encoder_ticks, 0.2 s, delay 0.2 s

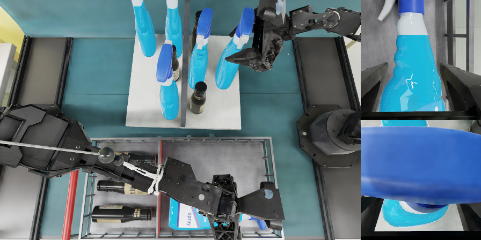R joints -38 -19 37 35 30 -53, 194 -129 224, 20 72 -67, 98 -20 9, 63. L joints -18 43 -33 -7 54 -16, -222 -125 98, -23 -38 -89, -97 4 23, 54. Camera -140 5 688, 28 1 -96, 0 -100 0
1612,1833,2472,2450,2394,1441,63,1839,2534,1672,1966,2665,1861,54

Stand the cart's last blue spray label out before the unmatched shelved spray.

1614,1827,2474,2460,2383,1435,64,1837,2593,1627,1962,2657,1865,54
